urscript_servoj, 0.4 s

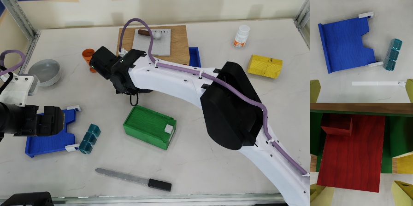R joints 53 146 128 -51 30 46, 408 102 45, 58 -4 -81, 1 -100 6, 61. L joints 3 51 54 -68 0 5, 199 315 181, 41 3 -91, -1 -100 -4, 93. Camera -41 14 619, 54 4 -84, -1 -100 -5
servoj([0.9323, 2.5440, 2.2265, -0.8856, 0.5155, 0.8099]) # right
rq_move(88) # right
servoj([0.0565, 0.8984, 0.9455, -1.1871, -0.0067, 0.0895]) # left
rq_move(0) # left

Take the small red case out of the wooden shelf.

servoj([0.9240, 2.5549, 2.2422, -0.8252, 0.5134, 0.8121]) # right
rq_move(90) # right
